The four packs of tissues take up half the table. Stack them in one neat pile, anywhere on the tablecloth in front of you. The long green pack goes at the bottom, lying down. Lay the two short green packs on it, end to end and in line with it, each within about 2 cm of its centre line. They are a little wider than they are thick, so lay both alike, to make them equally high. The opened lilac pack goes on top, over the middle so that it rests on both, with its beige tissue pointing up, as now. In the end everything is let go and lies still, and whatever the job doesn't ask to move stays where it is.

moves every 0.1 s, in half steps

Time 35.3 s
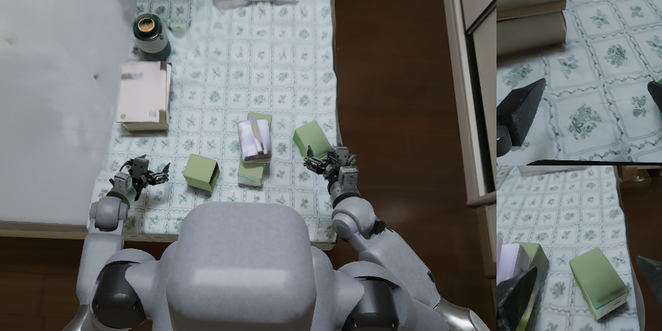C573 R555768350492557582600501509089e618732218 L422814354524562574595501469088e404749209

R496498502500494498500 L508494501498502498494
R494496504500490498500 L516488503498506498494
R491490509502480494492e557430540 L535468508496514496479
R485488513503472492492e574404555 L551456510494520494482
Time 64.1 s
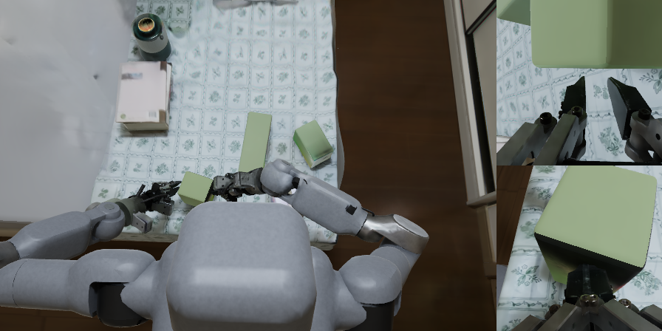C573 R466807322430572503493490599000e597750274 L443810330550569553477569431021e358690252

R528450536 L548448527486498499500
R542432555 L565424547484500499500
R550422562 L572416553480500501500
R559424576 L581412568478500502500
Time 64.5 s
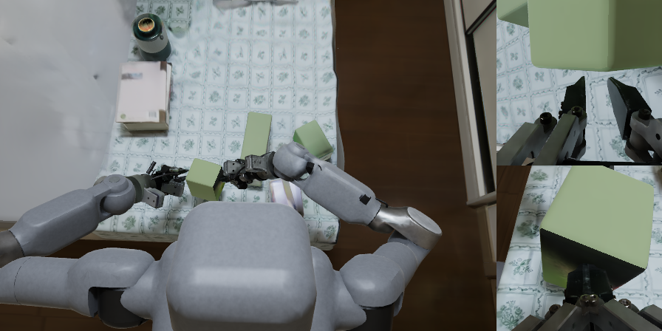C573 R475795331430571502493490599000e602744277 L451799338545579542477555420021e359694256

R563432579 L587418572476498502500
R559452574 L581436568480498501500
R552470566 L574456559482500499500
R548480557 L569470551480498499500
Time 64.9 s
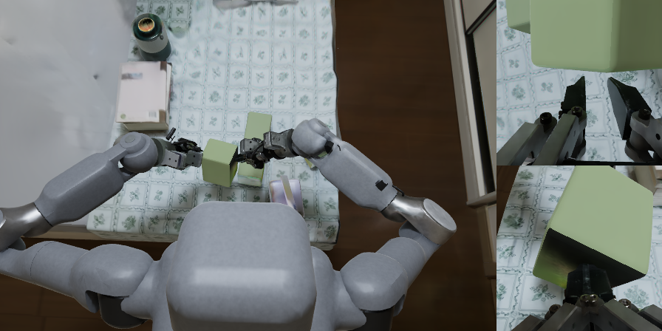C573 R487787344430571503493489599000e607737281 L463790350540587529478540411022e365710271

R527486538 L550478532488500497500e534548555
R527492538 L548486533488500499500e542546559
R533498540e511478513 L556496536480498501500
R546498555e511476517 L569492549478498500500
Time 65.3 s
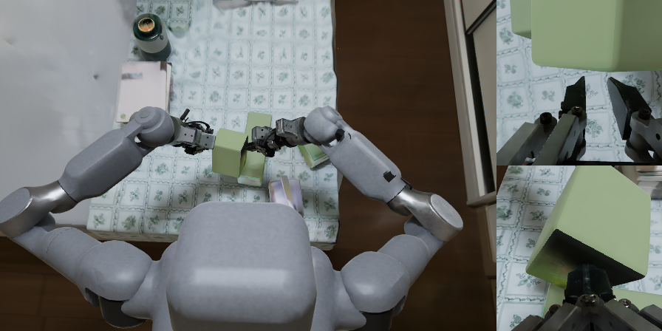C573 R495786353430571504494489599000e609734283 L471789358537591519479529406022e375719286

R544504553 L565498547478500502500
R543510551 L565504549478498502500
R543510551 L563504546476498500500
R540508553 L563504546476498502500
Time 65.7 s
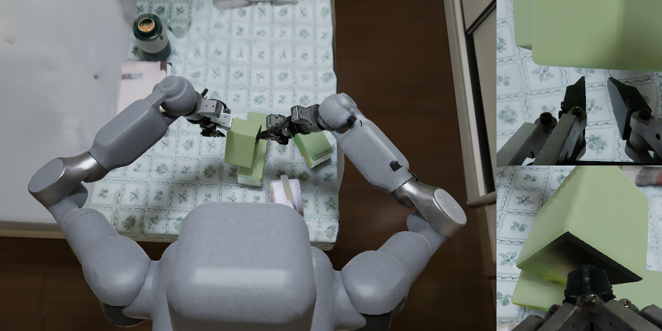C573 R506789363431572504493489599000e610731286 L481790368534594505480512403022e390722304

R540506555 L563506548476496502500
R538506553 L561506548476496502500
R530514554 L555516548480496503500e585466574
R526524556 L549524551482498501500e584462566
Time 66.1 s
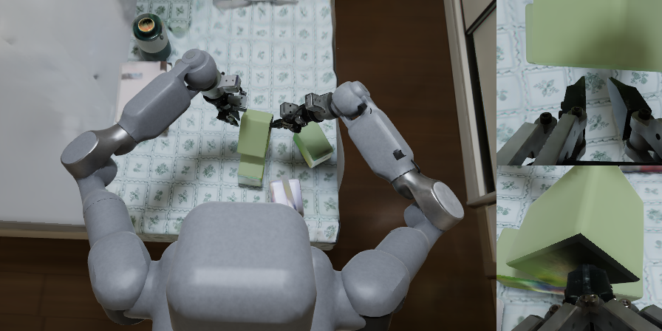C573 R516792374431572504494489599000e607730290 L491794378531595492482497402022e407720318

R511520541 L535518539488500501500
R500526532 L524528530494498500500
R494534530 L518534525
R492536526 L519536521e539490519
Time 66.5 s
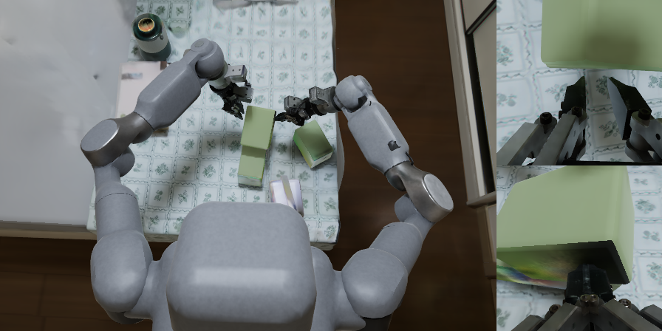C573 R519798382430572505494488599000e603731295 L494800386530595489483494402022e417717324

R489522511 L517522509e523484516
R487516507 L514516505
R489518509 L516516507
R489520507 L518518507
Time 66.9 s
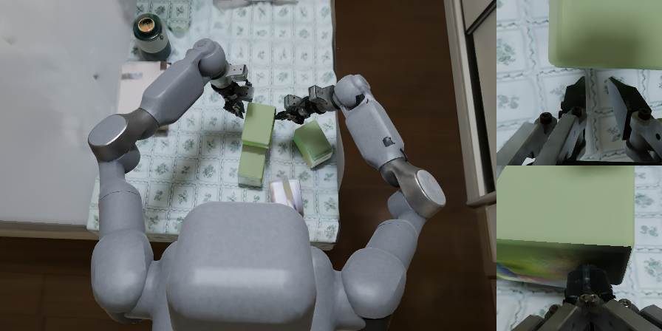C573 R519802385430571504494488599000e599731297 L494804389530595489483494402022e421716326

R490516505 L518514503
R490514503 L516512501e517490509
R488508501 L516506499e511486509
R488506501e497494508 L514504499
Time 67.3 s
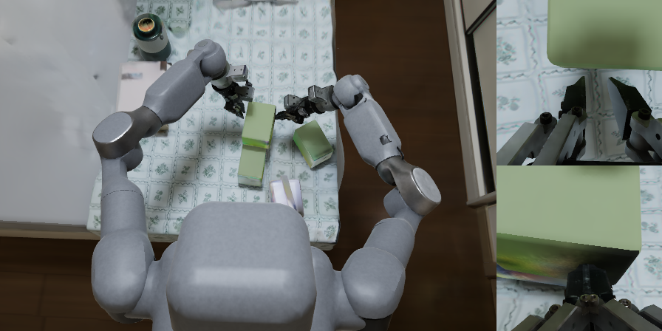C573 R519805386430571504494489599000e597732299 L494807390530595489483493402022e423715327

R490510503e495494510 L516506501
R492512503 L518508503
R490508501 L518506499
R488502499 L516502497
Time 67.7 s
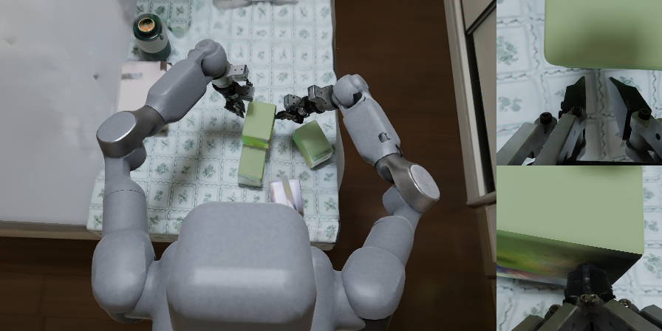C573 R519806387430571504494489599000e596731300 L494808391530595489483493402022e425715328

R488500497 L516500495e506492504
R488500497 L516498495e506492504
R488500497 L514498495
R488500497 L514498495
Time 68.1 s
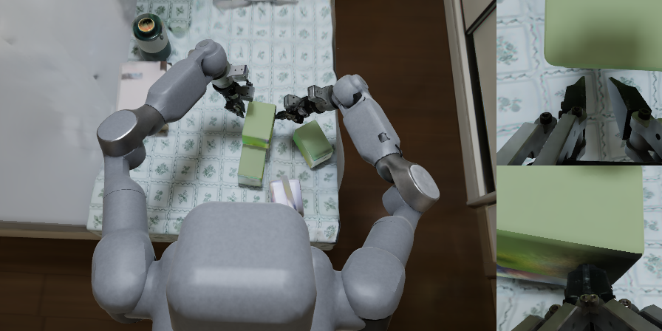C573 R519807387430572504494489599000e596731300 L494808391530595489483493402022e425714328

R488500497 L514496495
R488500497 L514496495
R488500497 L514496495
R488500497 L514496495
R488500497 L514496495
R488500497 L514496495
R488500497 L514496495
R488500497 L514496495
R498500496 L504496496
R509500493 L494496498
R525496492 L482490501
R541494491 L472484504
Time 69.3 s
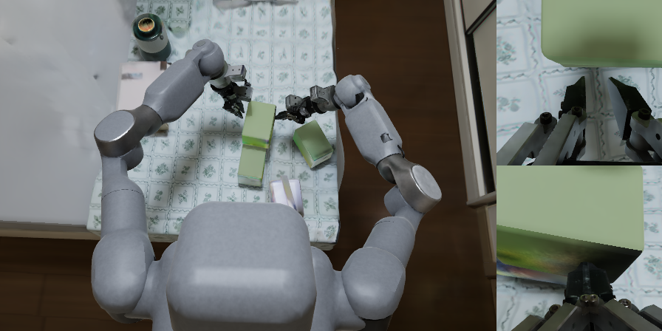C573 R521805386429571504493488599000e598730299 L492808391531594488482493402022e423713328

R559484492 L465458512498496500500
R567474493500502496500 L469436514500494498500
R556476496 L477438516
R561492494505494492514 L489440507502490494500e458464497
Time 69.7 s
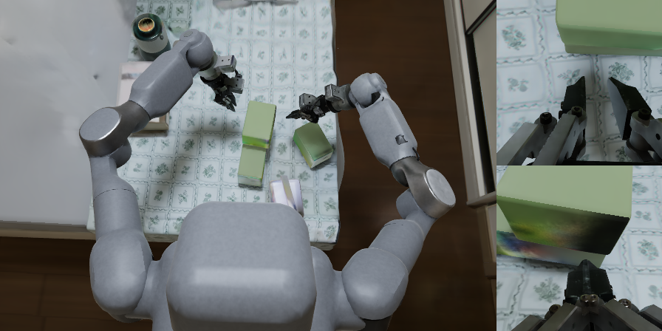C573 R531801385430572504492487599001e604727296 L487797393533594489486494401022e416709327

R571510489509488487513 L502434500501482492500e449466490
R583520488509488483511e530468494 L496428502502480494500
R555514490505492488500e522474498 L502454500502488494500
R555516490505492488513 L521472487504486494500
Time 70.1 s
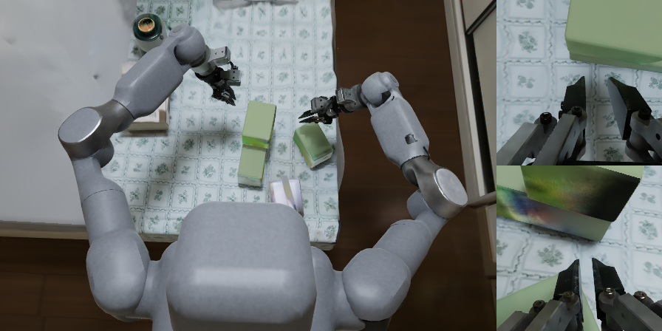C573 R543802384436577503483481597015e608723295 L488787393538592495497496400022e408705325

R565524486509488485513 L538480475503478492500
R581528486509488481509 L547478465501478488500
R551516490505492488500 L530486478501488492500
R549516491505492488513 L532494474502488494494e481504487
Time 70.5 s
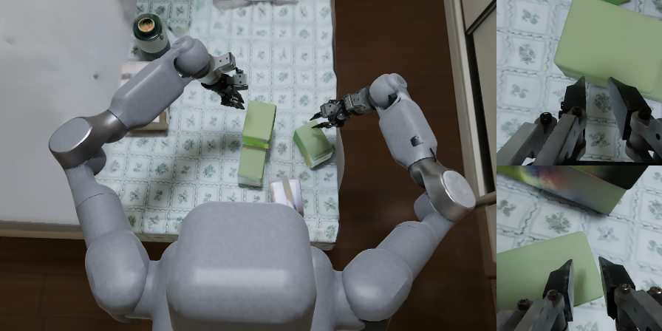C573 R554806382443582503473477593027e611721294 L496784388544590502511497401021e402707321

R567522489509488485513 L546498469503480492494e474476492
R581526486509488483510 L553502452501480492495
R553516490505494488500e517480491 L526502470502488498500
R543514489505494490510e515482493 L524502474504488498495e490454505
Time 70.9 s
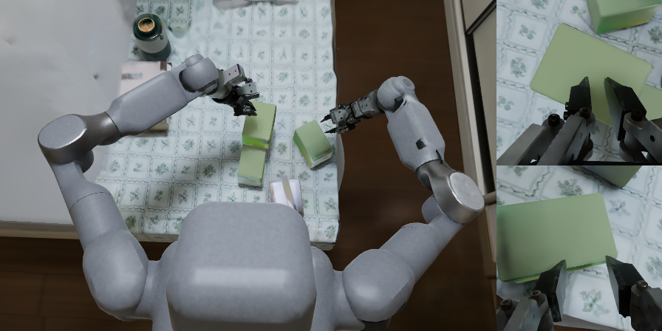C573 R564809380451587505464474590039e615718292 L505783382548587509524497403015e399701321

R555518488507488486510 L542500469502478494495e494460506
R565522486507490486507 L549502457502480494500
R547516491505494490505 L551502453503480492500
R535512490503496492500 L555504452501478490500e502518498
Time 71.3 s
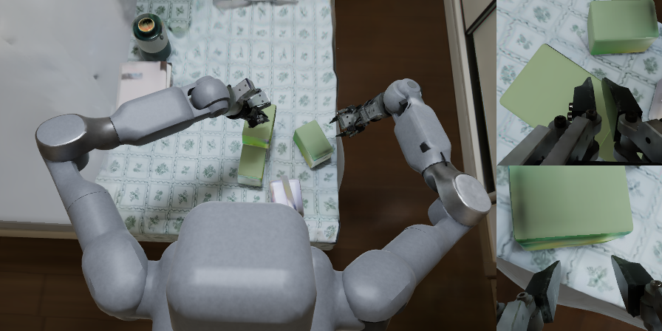C573 R573812379457590506455473585049e617716290 L516783375551584520540498408011e398700321

R525510490500498494500 L555502452501478492500e508522501
R519508491 L557504454503480492500
R513508493 L561502452503478490500
R508506495 L559502452501478490500
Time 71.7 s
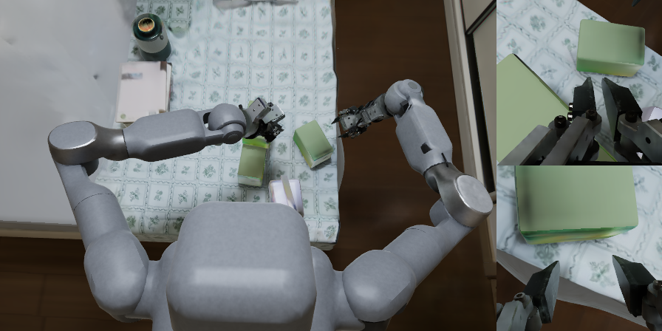C573 R575812379458590506454473585050e617716289 L527784367551580531555497417011e402707321

R508506495 L555518454501480488495e531524510
R508506497 L551536461503478488495e535524510
R506504496 L536546466502480494493
R504502498 L524558472498484494500
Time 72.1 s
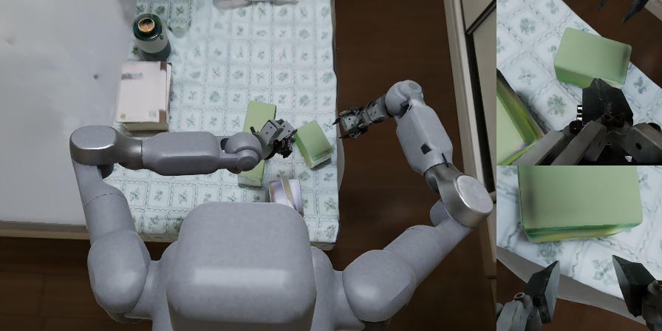C573 R575813378458591506455474585050e617716289 L537790360552575541567494426000e408715321

L511570487498486494500
L500578496500486498500
L498556496500490500500
L496546498498492498500
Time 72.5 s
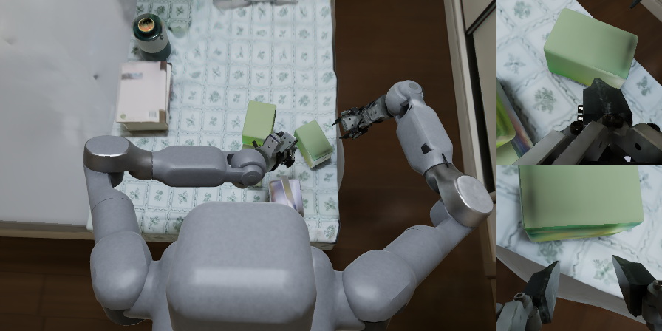C573 R576813378458591506455474585050e617716289 L539801359551573545572492432000e412723319

L496542504500492498500
L494544500
L496534500500496500500
L496528504
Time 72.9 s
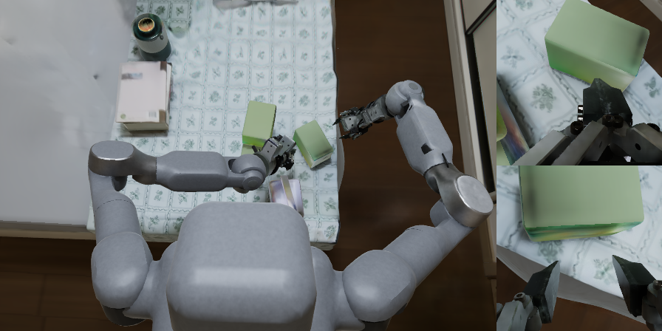C573 R576813378458591506455474585050e617716289 L539808359550572548575491434000e413727317

L496526500
L496516502500498500500
L496514504e501514490
L498516502500496500500
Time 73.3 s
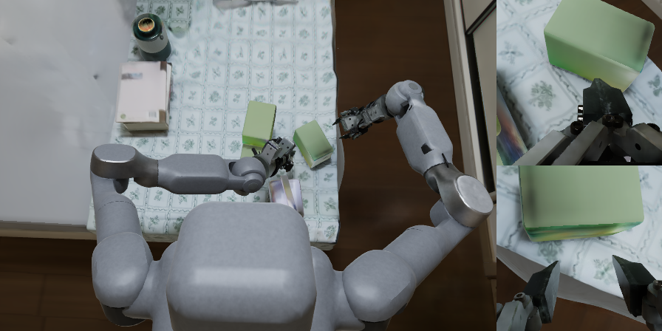C573 R576813378458591506455474585050e617716289 L539811359550572548575491435000e413729316

L498518502
L498516504
L496510506
L496506502
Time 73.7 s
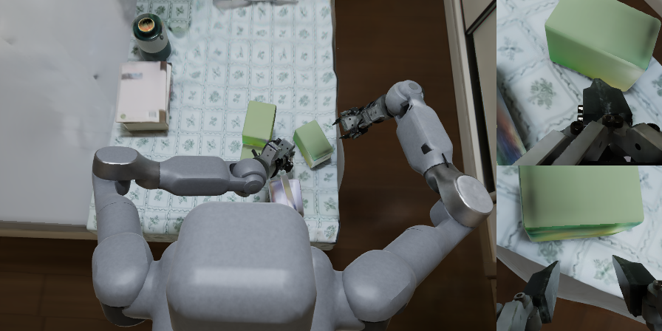C573 R576813378458591506455474585050e617716289 L539813359550572549576491436000e414731315

L498504500
L498504500
L498504502
L498504502
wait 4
R496508500 L502508502
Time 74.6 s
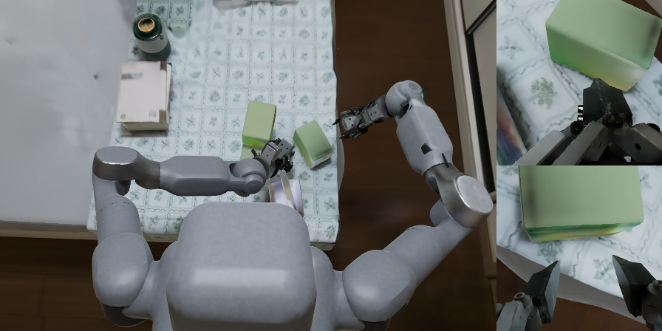C573 R576813378459591506455474585050e617716289 L538813359549572549576491436000e414731315

R494516502 L506518504
R486532499 L511536513
R480546499 L517550519
R476542494 L515546521
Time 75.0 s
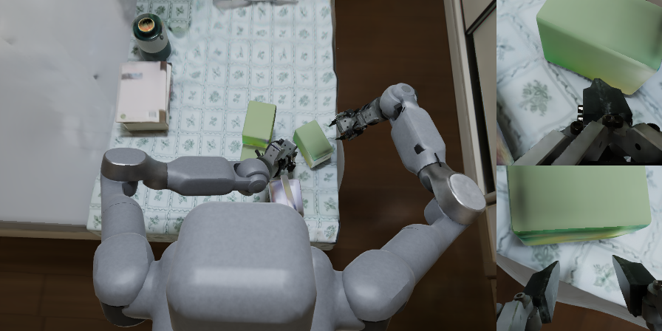C573 R573819379459591506454473585050e615718291 L542820361550572548576491435000e419733315

R478532492 L513532519
R482522493 L513518517e519518493
R485516491 L515512513e517516493
R483512491 L515510513
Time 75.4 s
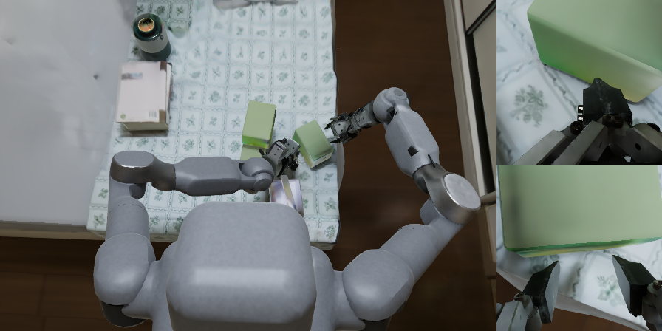C573 R569823378459591506455474585050e614720291 L545824364550572549576491436000e423736314

R481510491 L517504515
R481508491 L515504515
R479506490 L515502513
R481506491 L511498509
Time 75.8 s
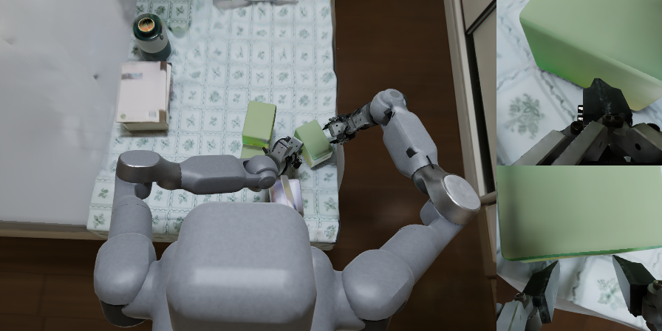C573 R568823377460591507455474586050e614721291 L547826366549572549576492436000e426737315

R481506489 L508496505
R481498489 L506488504
R483492489 L506480504
R483476491 L508464505e490500495
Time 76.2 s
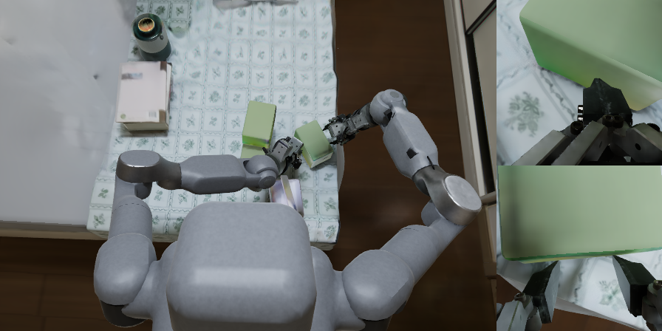C573 R568823376460591506455474586050e615720290 L547826365548573548576492436000e426737315

R482462495 L507448509e486498497
R484464499 L511450511
R484474499 L511460509
R482486497 L509472509
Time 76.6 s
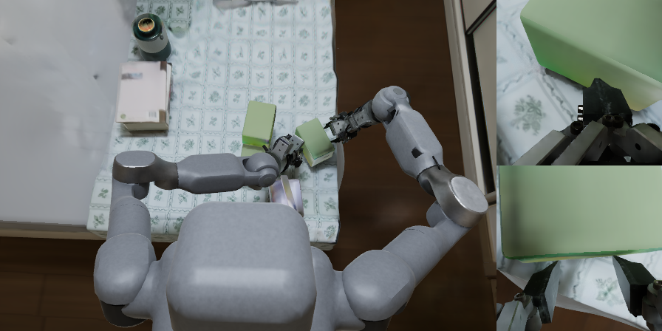C573 R568817376460591506455475586050e616718289 L547820365548573548576492436000e424737314

R482492499 L509478509
R482496499 L509482509
R482496499 L509482509
R482496497 L509482509
R482496497 L509482509
R484498497 L509484509
R484498497 L507484509
R484498497 L507484509
R484498497 L509484509
R484498497 L509486509
R484498497 L509486509
R484498497 L509486509
R484498497 L510486507
R484498497 L510486507
R484498497 L510486507
R482490495 L506478504
R479484490500500502500 L502470502502502496500
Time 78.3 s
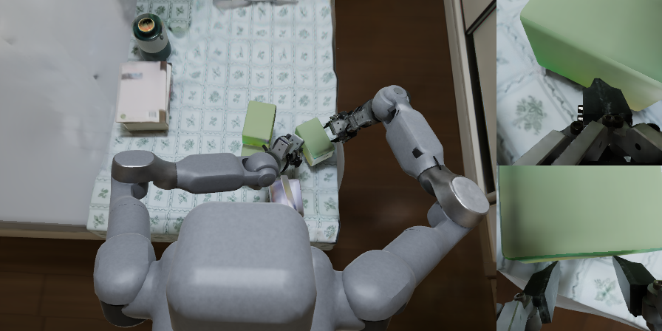C573 R568816376460591506455474586050e617717288 L546819365548573548576492436000e423736315

R469462484502504502500 L492448497502506496500
R463446477502504504500 L486432493500508496500
R456426467500506504500 L479412485500510496500
R452414463500508502500 L473400478502512496500
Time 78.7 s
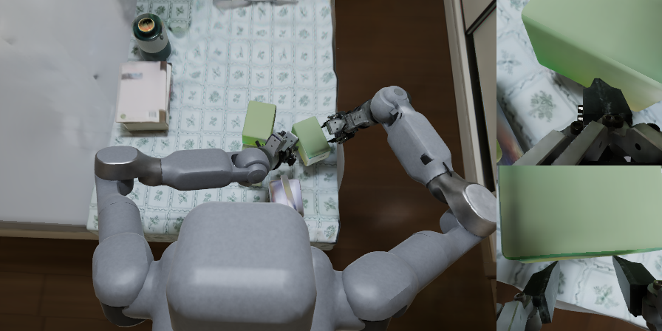C573 R563805372460591509462474589050e622713283 L540808362551573545573491432000e414730315

R447404460502508502500 L471390478504514496500e434458495
R447400460502508502500 L472388476502514496500e436454496
R445402458502508502500 L470390474500514496500
R441402458502510502500 L466390476502516496500
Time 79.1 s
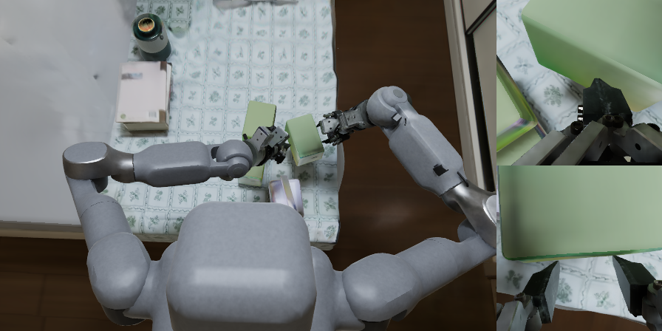C573 R554786364462591513470474592050e628707277 L531789357555574539566491425000e400720314

R429416451502514502500 L452404471502520496500
R416428446502516502500 L440418468502524496500
R413456448502516504500 L438450472502524496500e424416469
R419478452502516504500 L444472476502522496500e438424470
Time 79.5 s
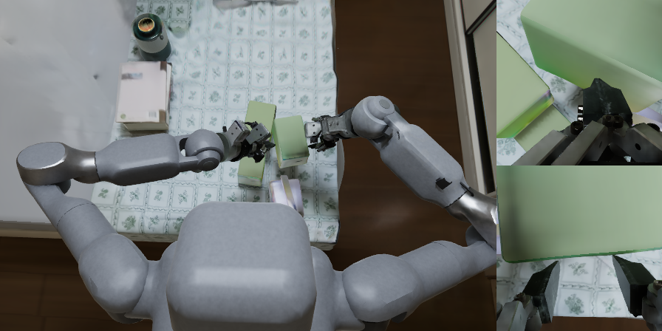C573 R542775356464591520485473595050e630705274 L518777352561573531553491416000e385706308

R419492450500516502500 L444486474502522498500
R444494466500506502500 L469490484500512498500
R444502470500504504500 L471500486498512498500
R434514463500514502500 L461506479500520496500e472464474
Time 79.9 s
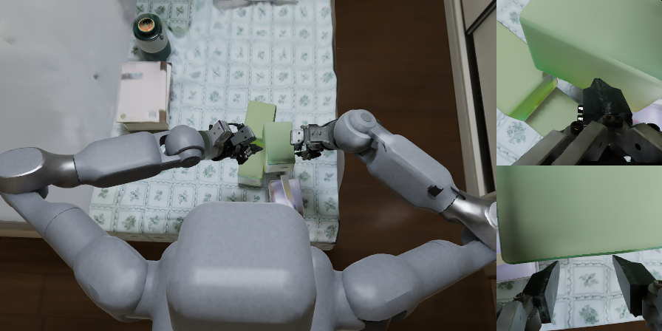C573 R532776351466591524496473596050e628705276 L508777348564573524543492410000e377699302

R429518459500514504500 L443514480500520498500e466462466
R446506466500506500500 L473506484498512498500
R479498483500504494500e485344569 L503494492
R470506474500510494500e458346581 L493496483500512494500
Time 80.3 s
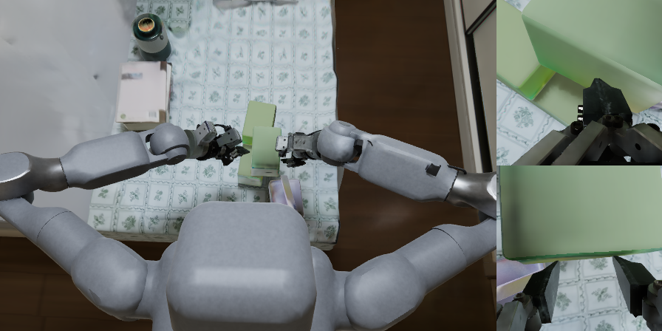C573 R523779347467591526506475597050e626685288 L499781347565574519537492407000e373694297

R446512464502512496500 L472502476500520494500
R438512464504508496500 L464508475498520496500
R444518474502506498500e441466566 L471516484498516496500
R449526482502506500500 L476522492498514496500
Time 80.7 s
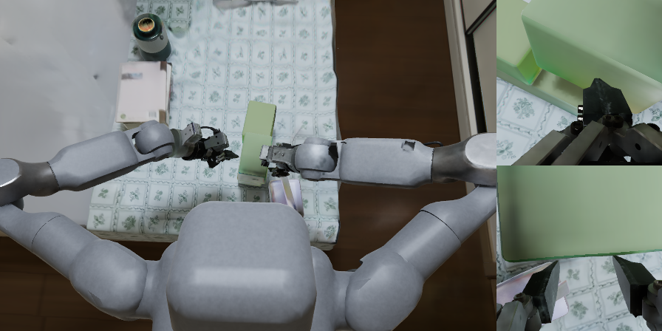C573 R515783342472591530515473595050e615671302 L491784345567573511525492404000e370693293

R460532493 L488528499498510496500
R472534500 L500532504498506496500
R481534509e466488530 L509534509
R487534513e462478531 L513534509
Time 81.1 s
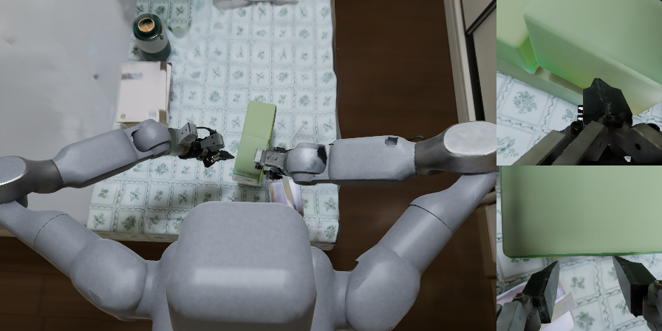C573 R512791342472591530516474595051e609673308 L488792347568573509522491403000e371695295

R491532515 L517532509
R491530515 L517528509
R487518509e468484522 L516516503
R487514507e464474524 L516512501
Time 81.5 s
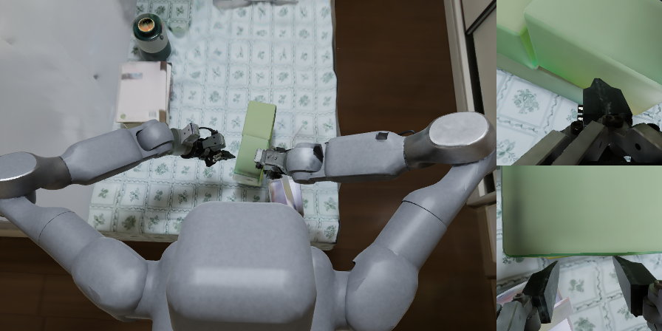C573 R513797345472591530516474595051e604671313 L488799349568573509522491403000e374697298

R489510511 L516510503
R489512509 L516510501
R487510509e475488516 L516508501e506518502
R486506505e471480516 L516504497e504516500
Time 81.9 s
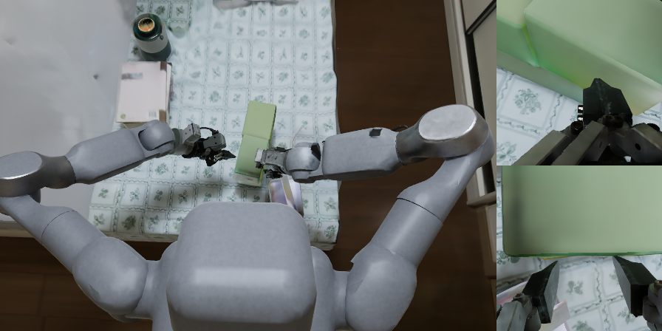C573 R513801346473591530516474595051e599669315 L489802350568573509522491403000e375700299

R487502507 L516502499
R487504509 L516502501
R487506509 L516504501
R488504505e479490511 L516500497
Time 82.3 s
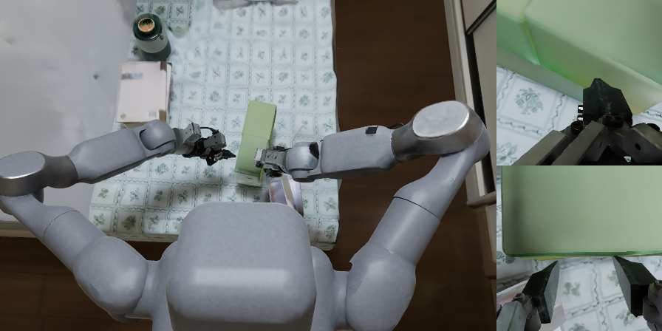C573 R513802347473591530516473595051e597668317 L489804352568573509522491403000e376701299

R488500503e481486509 L516496495
R488496501 L516494495
R488496501 L516494495
R488494501 L517494493
R488494501 L517492493
R488494501 L517492493
R488494501 L517492493
R488494501 L517492493
R488494501 L517492493
R488494501 L517492493
R488494501 L517492493
R488494501 L517492493
R488494501 L517492493
R498496500 L506492496
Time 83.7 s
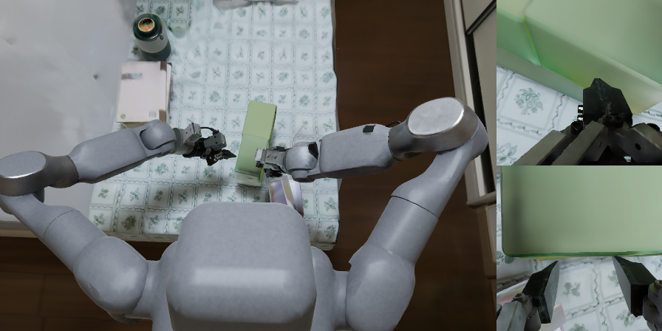C573 R513803347472591530515473595051e595667317 L489804352568573509522491403000e376701299

R508496499 L494492498
R521490493 L480490499
R531486492 L466490506
R543466485500500502500 L446472504
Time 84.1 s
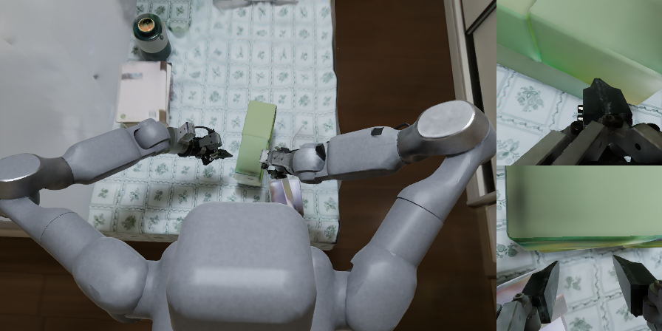C573 R517800345470591529515474595051e600664314 L484801351569572507520490403000e374699296

R548448477498500504500 L434456501
R554478474495494510500e554468446 L463454491508500495507
R556514474493488516500 L499460482515502487507e473496452
R570538471489490513500 L514464471515504485507e479504456
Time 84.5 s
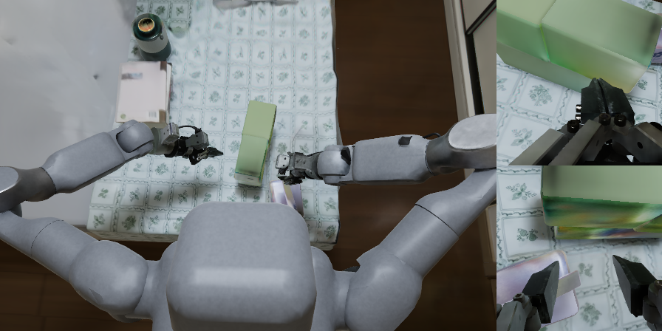C573 R525798338460589522509480597051e609660305 L479792349573567512519497402003e368696288

R568538479489490513500 L525482458513502487516
R564540478489490513500 L538494446513502487515
R564544478491490513500 L545502431511504487511
R547532485493494508500e526528478 L526506450507502492500
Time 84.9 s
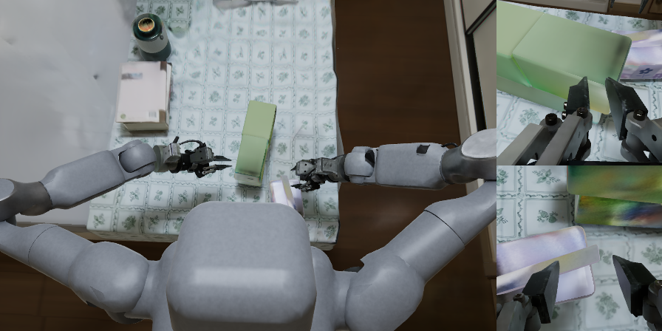C573 R535804333449585512502488599051e616664300 L486790340579559517517505402018e365697282

R547534485493496508500e523530482 L527504452507502492514
R543534483493490516500 L534502448511502491513
R560544476489488513500 L541504431509504489510
R549536485492494505500 L528504450505502492500
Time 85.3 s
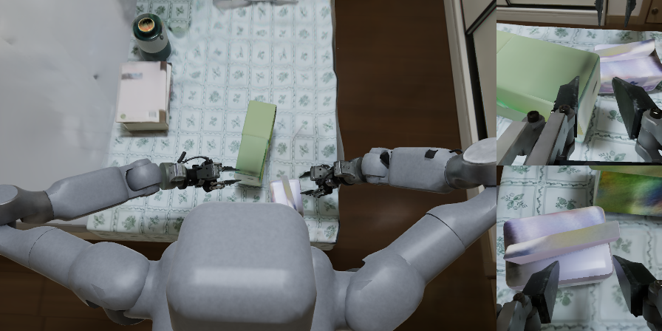C573 R543810328440580502495494600051e619670298 L493790330583552519515512402031e365700281

R543532489494496506500 L527510454507502492517
R539530483493492512500 L534514448513502489516
R549538481493490510500 L541522431511504489511e507540490
R537528491496494506500e513536487 L525518452505502492500e505530490
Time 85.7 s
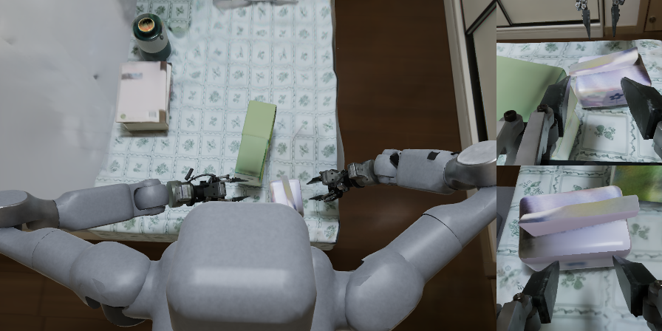C573 R550815324434575494489498599051e619676298 L500792320587544521514519403046e366705280

R524518496e515528483 L518532471503500492500
R514512499500500504500 L515554479507502492500
R514512495498496504500 L512576469506502494500
R514510499 L503554482
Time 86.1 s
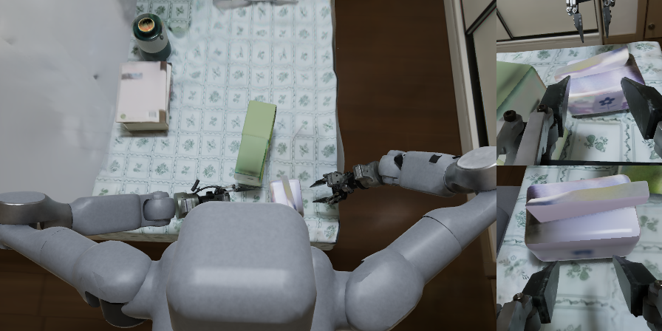C573 R553818323433573492487499599051e621681296 L504801316590538522513524404046e370713282

R508506503e513514483 L497558492500500500500
R504502502e518514477 L496566502502500498500
R504502504 L492580497502498500500e524552496
R504502504 L490562497e515540489
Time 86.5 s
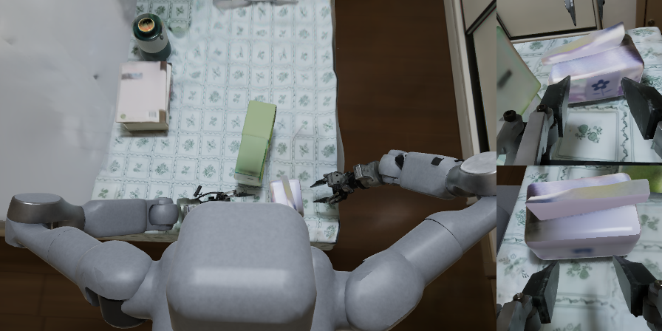C573 R553818323433573491487499599051e622682294 L504813315591536522513525404046e374721283

R504502502 L492550501500498500500
L496542506
Re513512483 L494542504502500500500
Re514512479 L494534502
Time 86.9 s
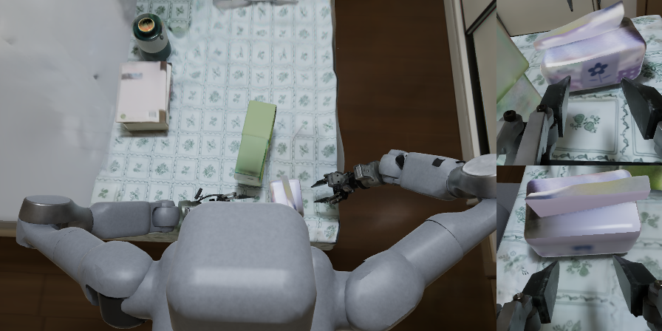C573 R553818323433574491487499599051e623683293 L504820315591535522513526404046e377726283

L494530502
L496524500
L496516500e503514488
L496516500500498498500e503516486
